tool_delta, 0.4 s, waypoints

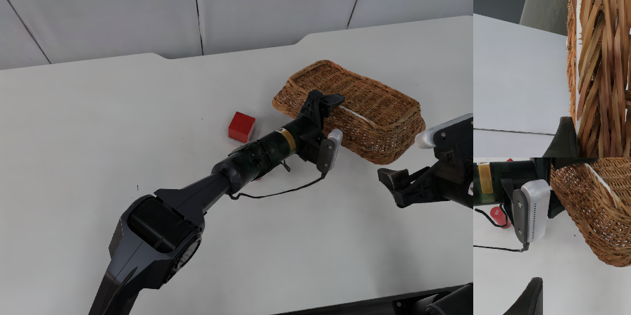R 276 604 254, -28 77 58, 92 4 40, 98. L 200 749 426, 78 23 58, 0 93 -37, 67. Camera 917, 0 92 40, 100 0 0

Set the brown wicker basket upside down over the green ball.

R505500500500502500501 L475536528494497529460
